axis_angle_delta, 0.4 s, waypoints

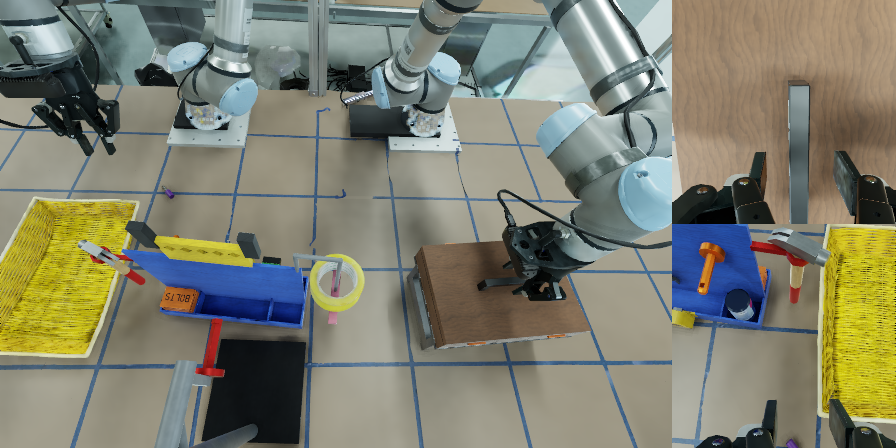R 420 -427 314, 34 3 -94, 9 -100 0, 39. L 654 403 230, 0 0 -100, -100 -8 0, 49. Camera 860 13 813, -48 5 -87, 1 100 5

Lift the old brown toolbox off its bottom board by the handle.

right position: 0.0 0.0 0.0; gripper: 3.9
left position: 0.0 0.1 -2.0; rotation: 0.03 0.87 0.50 0.1; gripper: 5.0
